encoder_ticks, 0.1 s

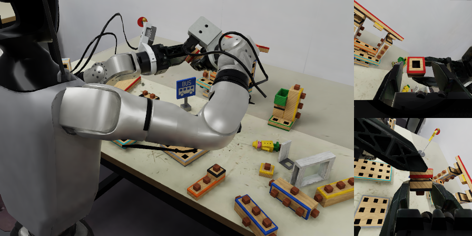R joints -66 -56 25 14 29 10 66, 368 -81 222, 35 81 -47, 90 -15 42, 31. L joints -49 20 -37 -19 -79 3 47, 358 -54 238, 87 -49 3, -38 -63 68, 47. Camera -253 -467 541, 67 49 -55, 59 -81 0
1298,1408,2333,2203,2373,2164,2794,31,1487,2280,1627,1834,1144,2077,2586,47

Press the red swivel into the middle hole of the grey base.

1298,1408,2333,2203,2373,2164,2794,0,1460,2259,1628,1898,1144,2077,2560,47
